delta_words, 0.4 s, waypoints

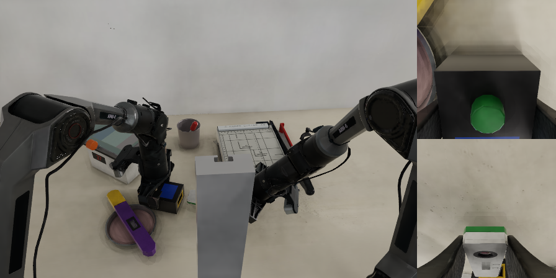R 71 602 515, -55 82 18, -26 3 -96, 34. L -126 612 556, 0 100 0, 25 0 97, 64. Camera 603, 0 62 79, 100 0 0

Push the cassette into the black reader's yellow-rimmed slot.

R left 1 down 2 near 5 tipnear 2 tipleft 1 close 7 L right 0 close 7
